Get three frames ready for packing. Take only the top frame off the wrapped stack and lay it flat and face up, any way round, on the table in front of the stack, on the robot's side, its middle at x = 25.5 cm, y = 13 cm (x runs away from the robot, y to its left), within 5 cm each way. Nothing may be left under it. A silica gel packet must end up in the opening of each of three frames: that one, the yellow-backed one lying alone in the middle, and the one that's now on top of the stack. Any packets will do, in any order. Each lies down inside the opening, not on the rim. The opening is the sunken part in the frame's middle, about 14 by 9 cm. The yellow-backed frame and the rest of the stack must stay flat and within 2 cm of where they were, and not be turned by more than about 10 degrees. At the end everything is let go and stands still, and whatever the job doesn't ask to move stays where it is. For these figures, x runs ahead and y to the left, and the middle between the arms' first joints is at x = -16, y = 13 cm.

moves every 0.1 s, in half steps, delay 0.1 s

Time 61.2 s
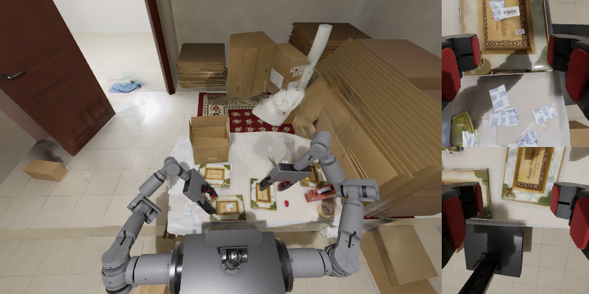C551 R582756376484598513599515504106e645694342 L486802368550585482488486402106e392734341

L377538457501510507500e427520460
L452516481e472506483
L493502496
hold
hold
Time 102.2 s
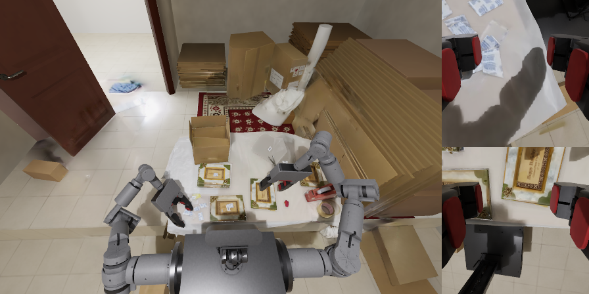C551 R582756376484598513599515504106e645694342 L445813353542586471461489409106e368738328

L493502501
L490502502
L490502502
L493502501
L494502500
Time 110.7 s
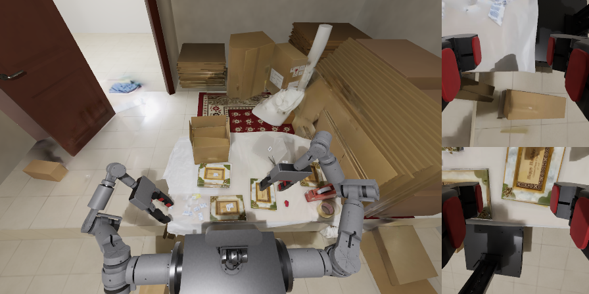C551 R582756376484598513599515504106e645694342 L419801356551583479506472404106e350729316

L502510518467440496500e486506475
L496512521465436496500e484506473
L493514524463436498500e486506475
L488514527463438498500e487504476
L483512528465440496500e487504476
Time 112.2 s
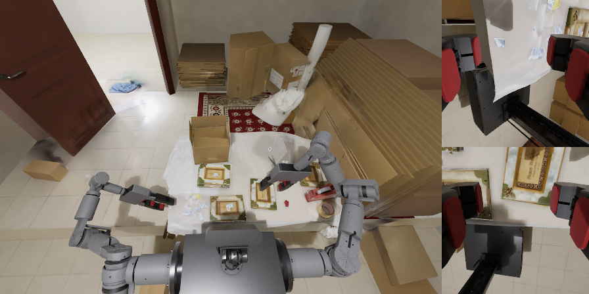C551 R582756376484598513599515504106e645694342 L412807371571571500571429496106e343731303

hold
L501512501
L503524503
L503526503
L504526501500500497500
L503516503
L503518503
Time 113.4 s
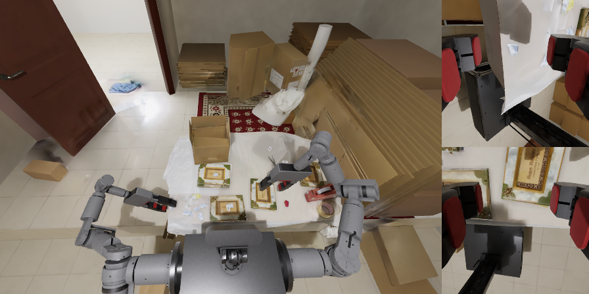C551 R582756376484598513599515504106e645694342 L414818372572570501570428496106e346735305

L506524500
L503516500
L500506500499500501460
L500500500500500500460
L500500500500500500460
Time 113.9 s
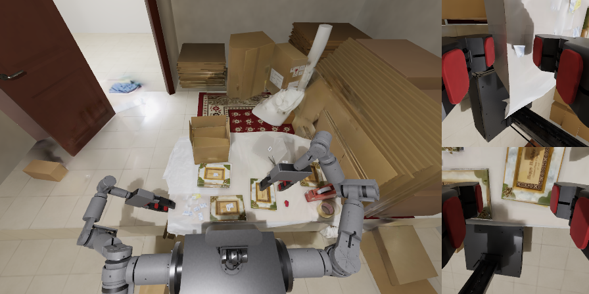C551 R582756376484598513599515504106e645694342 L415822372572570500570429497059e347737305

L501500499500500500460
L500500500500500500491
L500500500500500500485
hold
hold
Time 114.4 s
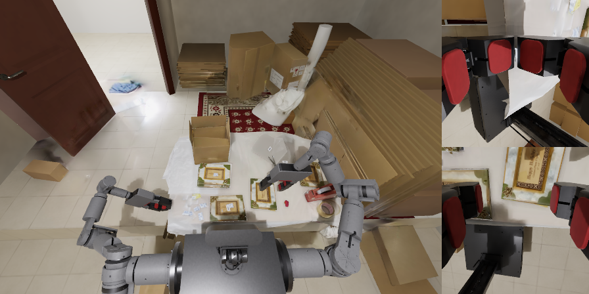C551 R582756376484598513599515504106e645694342 L415822372572570500570428497001e347737305

hold
hold
L494476500
L490450502
L496422501
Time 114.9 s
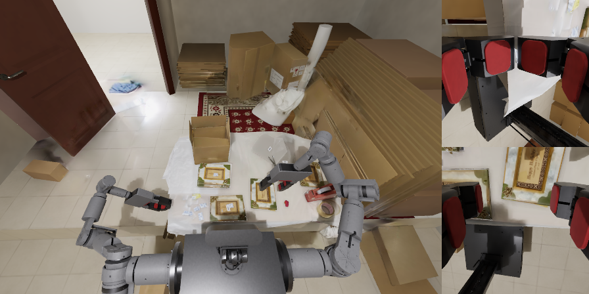C551 R582756376484598513599515504106e645694342 L414821372571570500570429497001e347736305

L506406500
L517402500
L524402501
L516444501
L503486500
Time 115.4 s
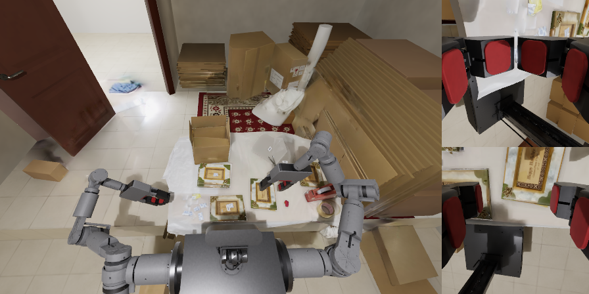C551 R582756376484598513599515504106e645694342 L417795373572570501570428496001e343727305

hold
hold
hold
L511504503e503502506
L540514508499502504500e514510520
L578520518500506508500e529516539
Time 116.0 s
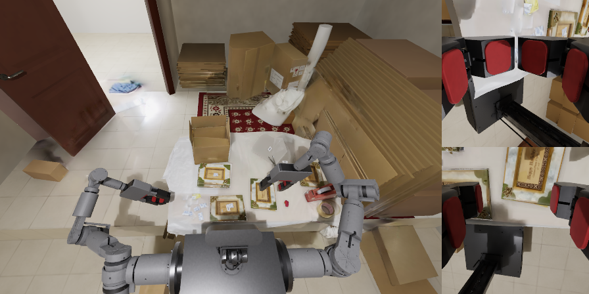C551 R582756376484598513599515504106e645694342 L419795373571571500571429497001e344727306

L616518527503510511500e543518556
L653508532509512511500e556520569
L680486534516512507500e566516573
L700462525520514503500e574510576
L705438511523514500500e579500574
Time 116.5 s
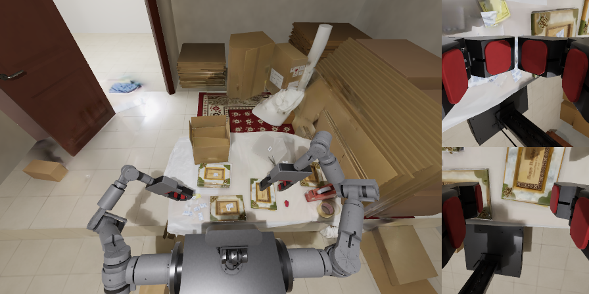C551 R582756376484598513599515504106e645694342 L451798379565576499576436487001e354732320

L698422492525514494500e576492566
L677418474523516491500e568490553
L634432469517512491500e556488540
L580456475510508493500e533492521
L530480490504504499500e511496508
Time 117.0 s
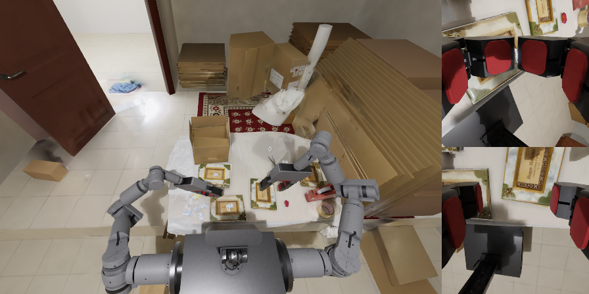C551 R582756376484598513599515504106e645694342 L501778375570572504568436464001e373730336

L506496500
L501500501
hold
hold
L510500504500500497500e501506499
L536506518504502493500e516514501
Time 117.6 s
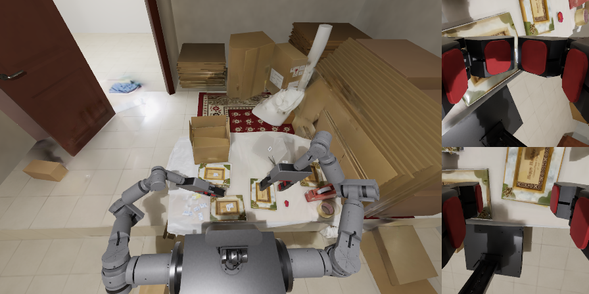C551 R582756376484598513599515504106e645694342 L503777374570572505568436463001e376730337

L570514535511506489500e535524507
L601520551515510484500e557534511
L624530560520512483500e574540511
L639542564525512483500e586542506
L646554565532512484500e595544500
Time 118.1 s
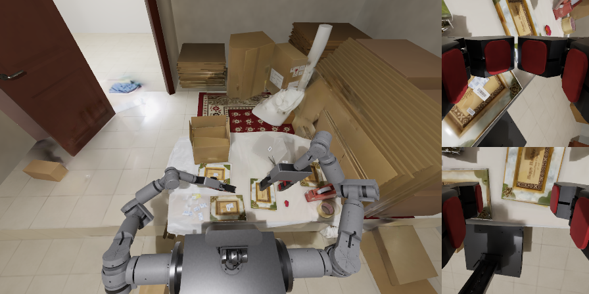C551 R582756376484598513599515504106e645694342 L527783386578562508557435450001e389737338

L650558555539514488500e605544493
L649560542542514491500e607538488
L643558525545514494500e606532481
L630548513548516497499e599524476
L622536502547516498499e595516475
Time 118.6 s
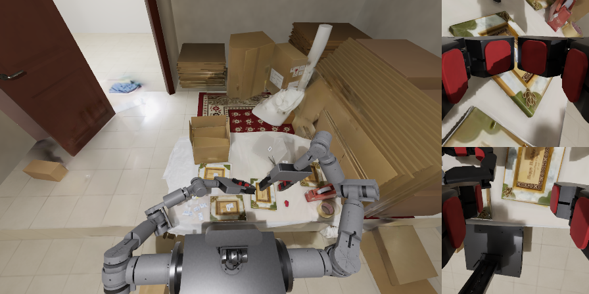C551 R582756376484598513599515504106e645694342 L565799398585550518543456421001e415747336

L605526493542514500499e582510474
L585514488538512501499e565506477
L561506487530508501499e546504481
L535500493517506500499e525502488
L514500497507502499499e510500496
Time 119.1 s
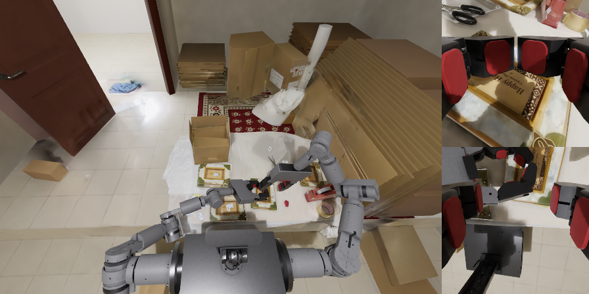C551 R582756376484598513599515504106e645694342 L588804396587542525533485407001e433749330

L504500499
hold
hold
hold
L500512500
L500524500
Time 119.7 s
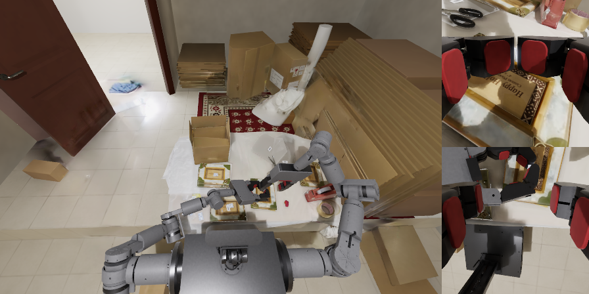C551 R582756376484598513599515504106e645694342 L589804396587541525533487407001e434749330

L500528500
L500526500e520512480
L500518500e518512481
L499508501499502501516
L499498504500500500516
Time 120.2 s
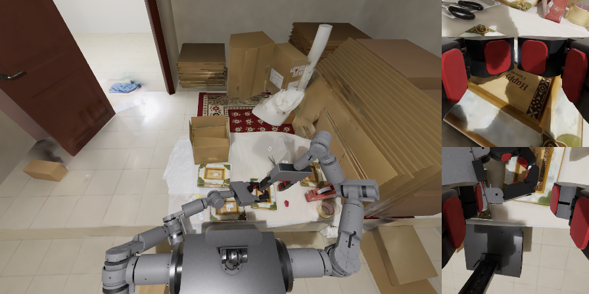C551 R582756376484598513599515504106e645694342 L589810397587541525533487407001e437751327

L497490509500500500515
L494488514500500500495
L493484518500500500523
L493480518500500500512
L495468517
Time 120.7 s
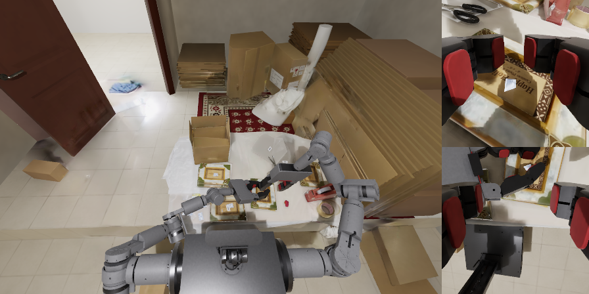C551 R582756376484598513599515504106e645694342 L588807400588541525533487407023e437748329

L495458517500500500511
L496428510500500500540
L497402503500500500540e485494510
L497442503501500501540e497502500
L499488501501500501530
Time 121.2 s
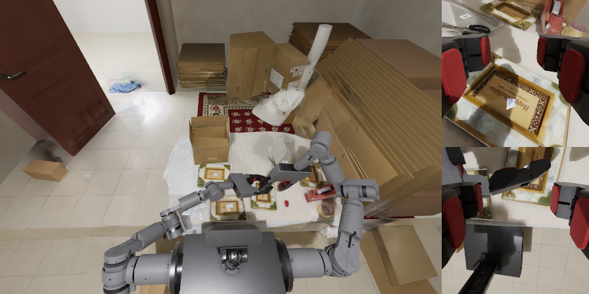C551 R582756376484598513599515504106e645694342 L587790402588541525533486407086e434745333

L497506500500500500511
hold
hold
hold
hold
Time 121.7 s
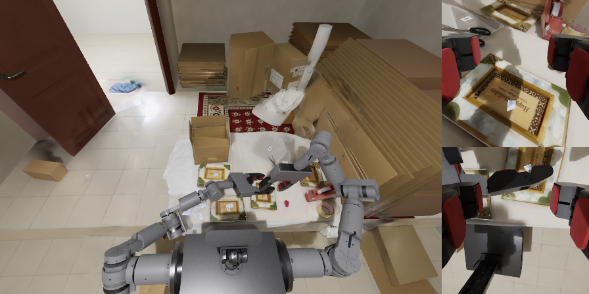C551 R582756376484598513599515504106e645694342 L586790402588541525533487407106e434746332

hold
hold
hold
hold
hold
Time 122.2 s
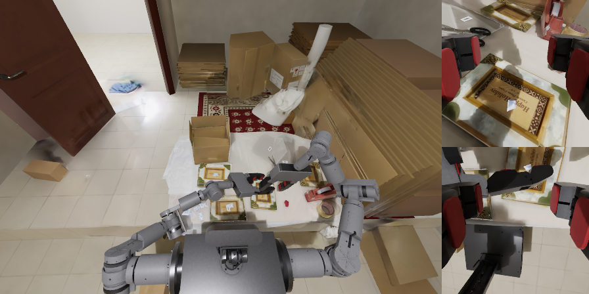C551 R582756376484598513599515504106e645694342 L586790402588541525533487407106e434746332

hold
hold
hold
hold
hold
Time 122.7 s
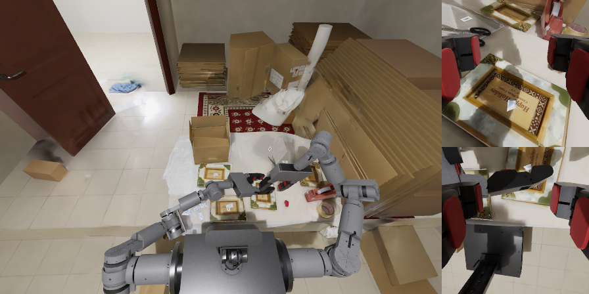C551 R582756376484598513599515504106e645694342 L586790402588541525533487407106e434746332

done
